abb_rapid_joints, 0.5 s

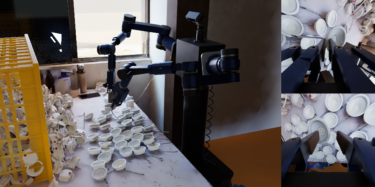R joints 6 62 -65 112 58 74, 529 -43 177, 16 38 -91, -38 -83 -41, 40. L joints -2 59 -71 67 -47 109, 530 25 165, 20 -50 -84, 33 -78 54, 6. Camera 933 1618 845, -32 -88 -34, -94 34 0
T_ROB_R: MoveAbsJ [6.2,62.4,-65.0,111.9,58.4,73.9], vmax, fine, tool0;
T_ROB_R: g_MoveTo 39.7;
T_ROB_L: MoveAbsJ [-2.2,59.2,-70.8,67.4,-46.5,109.4], vmax, fine, tool0;
T_ROB_L: g_MoveTo 6.4;

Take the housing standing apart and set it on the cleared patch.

T_ROB_R: MoveAbsJ [5.7,63.0,-64.5,111.7,58.0,73.9], vmax, fine, tool0;
T_ROB_R: g_MoveTo 26.8;
T_ROB_L: g_MoveTo 1.2;
